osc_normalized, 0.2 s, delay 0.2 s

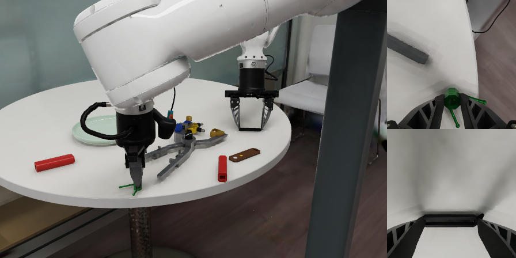R 312 -202 15, -14 22 -97, -84 -55 0, 63. L 356 218 27, 0 0 -100, -63 78 0, 17. Camera -180 770 465, 53 -75 -39, -82 -58 0

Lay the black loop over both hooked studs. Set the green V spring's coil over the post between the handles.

[0.071, 0.101, 0.113, -0.001, 0.002, -0.267, 0.58, 0.032, -0.252, 0.111, 0.001, 0.003, -0.088, 1.00]
